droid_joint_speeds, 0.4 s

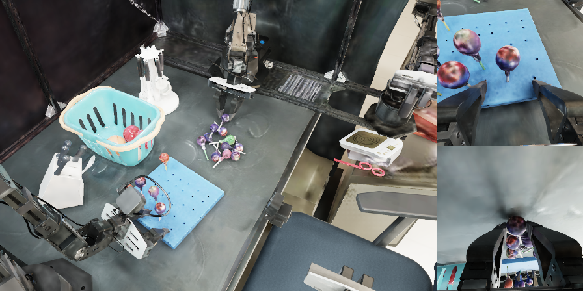R joints 21 -18 69 -20 18 -136, -64 -237 18, -4 38 -93, -99 8 8, 26. L joints -20 2 80 -4 -46 4, -88 188 24, -24 -79 -57, -95 31 -2, 63. Camera -426 516 782, 31 -60 -73, -89 -46 1

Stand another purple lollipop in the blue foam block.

[-0.11, -0.39, -0.35, 0.49, 0.43, 0.18, 1.00, 0.00, 0.04, 0.00, 0.00, -0.04, -0.01, 0.00]
